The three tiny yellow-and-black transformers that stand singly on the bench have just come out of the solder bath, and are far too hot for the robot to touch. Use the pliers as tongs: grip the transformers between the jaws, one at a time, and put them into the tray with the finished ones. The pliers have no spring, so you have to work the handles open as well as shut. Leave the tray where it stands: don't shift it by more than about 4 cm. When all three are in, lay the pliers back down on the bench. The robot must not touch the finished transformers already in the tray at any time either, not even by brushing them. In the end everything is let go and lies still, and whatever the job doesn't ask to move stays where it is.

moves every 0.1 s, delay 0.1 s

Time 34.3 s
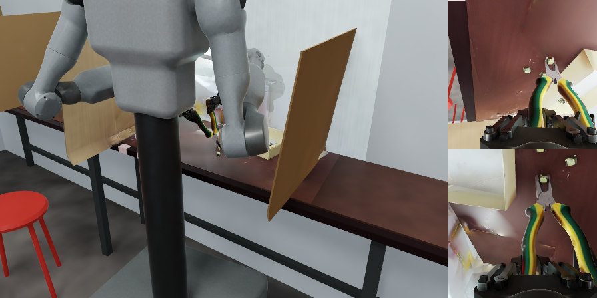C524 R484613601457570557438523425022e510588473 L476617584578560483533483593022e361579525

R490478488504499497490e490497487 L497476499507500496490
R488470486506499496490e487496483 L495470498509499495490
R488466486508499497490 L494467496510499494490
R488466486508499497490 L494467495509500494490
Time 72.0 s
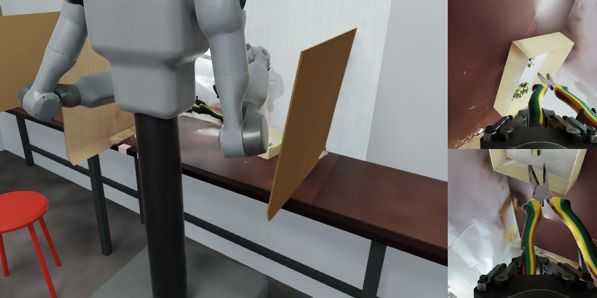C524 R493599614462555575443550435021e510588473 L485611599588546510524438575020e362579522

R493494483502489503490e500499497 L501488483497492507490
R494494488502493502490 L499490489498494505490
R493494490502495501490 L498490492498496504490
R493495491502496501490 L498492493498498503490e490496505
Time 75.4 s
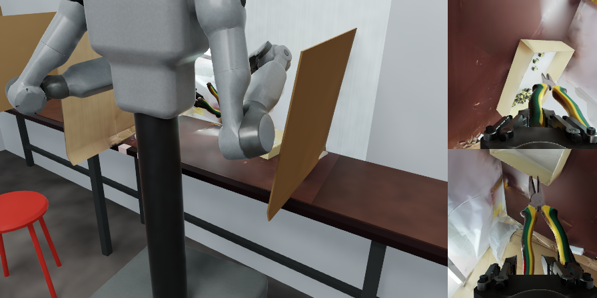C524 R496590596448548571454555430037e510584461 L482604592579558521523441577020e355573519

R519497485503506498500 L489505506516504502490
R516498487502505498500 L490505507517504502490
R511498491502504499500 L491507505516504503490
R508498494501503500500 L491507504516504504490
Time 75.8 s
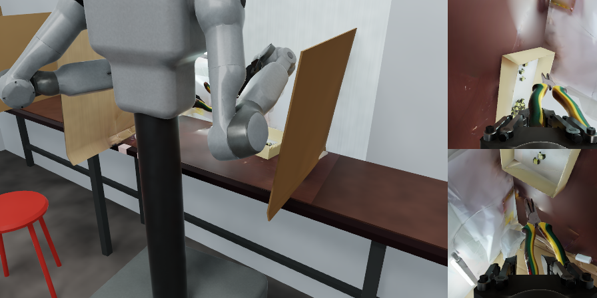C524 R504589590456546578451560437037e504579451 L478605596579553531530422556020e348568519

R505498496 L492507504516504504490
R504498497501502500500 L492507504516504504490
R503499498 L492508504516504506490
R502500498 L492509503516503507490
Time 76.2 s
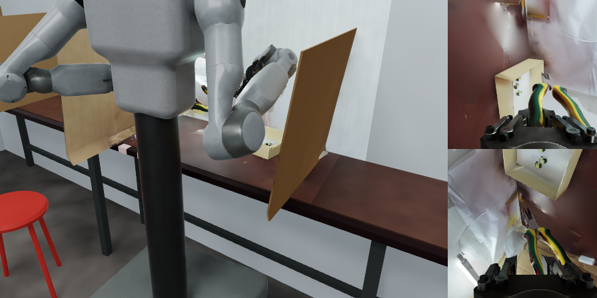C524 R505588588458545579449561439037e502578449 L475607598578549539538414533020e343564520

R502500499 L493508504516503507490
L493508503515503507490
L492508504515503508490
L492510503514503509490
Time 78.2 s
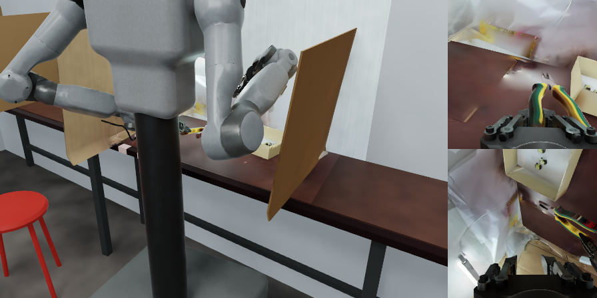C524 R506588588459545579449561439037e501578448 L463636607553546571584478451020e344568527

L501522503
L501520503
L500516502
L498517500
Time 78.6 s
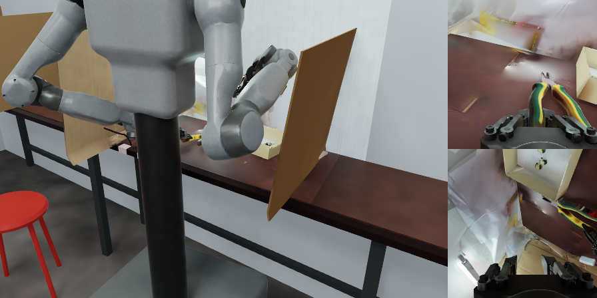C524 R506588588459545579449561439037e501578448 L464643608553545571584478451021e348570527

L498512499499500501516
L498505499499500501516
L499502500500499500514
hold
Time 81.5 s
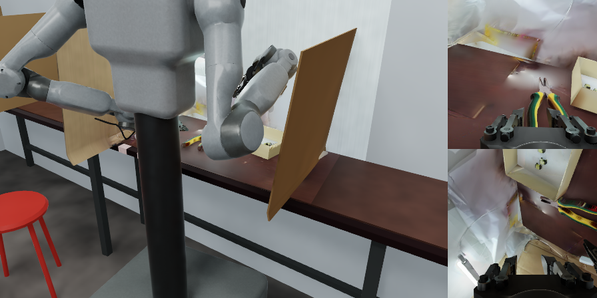C524 R506588588459545579449561439037e501578448 L459632603553546571585478451035e340563525

hold
hold
hold
hold
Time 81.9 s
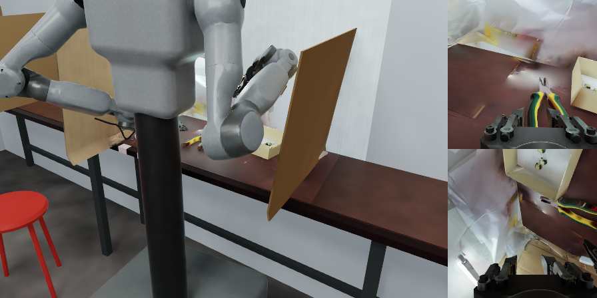C524 R506588588459545579449561439037e501578448 L459632603553546571585478451035e340563525

done
